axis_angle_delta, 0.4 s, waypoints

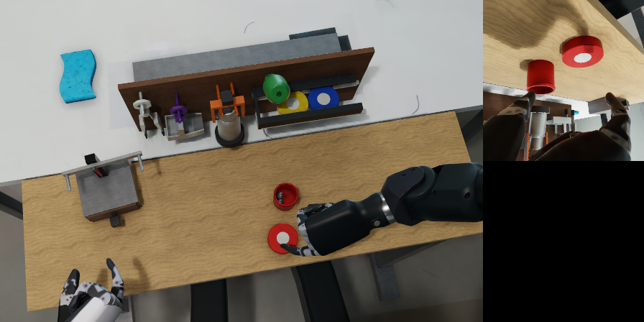R 355 -72 74, 46 50 -73, -70 71 6, 79, tips 6 80 176, 8 173 185, -6 95 121, -25 98 124, -43 98 120. L 309 287 161, 92 21 -34, 21 -98 -3, 45, tips 4 109 164, 5 176 168, 14 112 108, 34 115 106, 51 120 104. Camera 182 60 1021, 31 -4 -95, -13 -99 0

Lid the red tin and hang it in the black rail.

right position: -2.1 1.5 -3.2; rotation: -0.23 -0.10 0.97 3.9; gripper: 7.8; thumb: 0.0 0.0 0.0; index: 0.0 0.0 0.0
left position: 0.0 0.0 0.0; gripper: 4.8; thumb: 0.0 0.0 0.0; index: 0.0 -0.1 0.0; middle: 0.0 0.0 0.0
